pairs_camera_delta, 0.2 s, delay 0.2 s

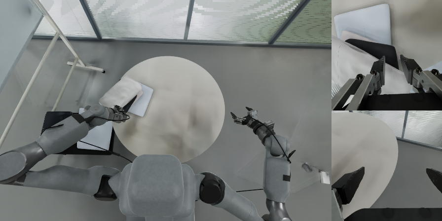R 436 -4 1083, -29 -55 78, 94 -33 12, 100. L -272 11 1117, 11 -5 99, -31 95 8, 26. Camera 1186, 1 -31 -95

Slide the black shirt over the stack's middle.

L: position x=+4 y=-2 z=+25 rotation rx=+0.1 ry=-0.3 rz=-0.8 grip=+1
